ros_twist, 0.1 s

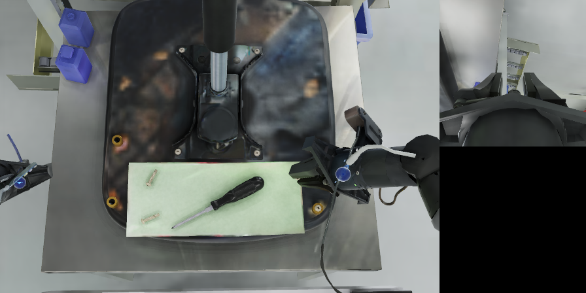R 232 -136 104, 13 66 -74, 41 64 64, 8. L 243 338 130, 48 9 -87, -18 98 0, 24. Camera 27 3 919, 30 0 -95, -2 -100 0

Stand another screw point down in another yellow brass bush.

right_twist: {linear: {x: 0.029, y: -0.016, z: 0.010}, angular: {x: 0.24, y: 0.29, z: -0.53}}
right_gripper: {position: 0.004}
left_twist: {linear: {x: 0.000, y: 0.000, z: 0.000}, angular: {x: 0.00, y: 0.00, z: 0.00}}
left_gripper: {position: 0.024}
